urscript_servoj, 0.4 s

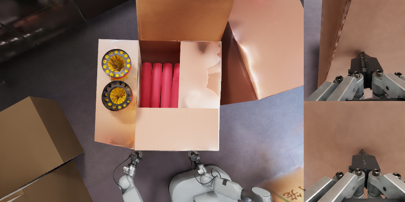R joints -51 83 -50 48 23 19 52, 424 36 402, 92 12 -36, 24 -92 30, 0. L joints 43 -49 9 -30 -60 -10 54, 519 395 467, 70 -54 -47, -39 -84 38, 0. Camera 723 268 1794, 8 -2 -100, -24 -97 0
servoj([-0.8933, 1.4541, -0.8680, 0.8368, 0.4027, 0.3361, 0.9157]) # right
rq_move(255) # right
servoj([0.7445, -0.8620, 0.1610, -0.5293, -1.0538, -0.1702, 0.9344]) # left
rq_move(255) # left

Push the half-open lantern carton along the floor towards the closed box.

servoj([-0.9082, 1.4697, -0.8738, 0.8169, 0.3933, 0.3446, 0.9297]) # right
servoj([0.7458, -0.8676, 0.1651, -0.5006, -1.0567, -0.1832, 0.9535]) # left
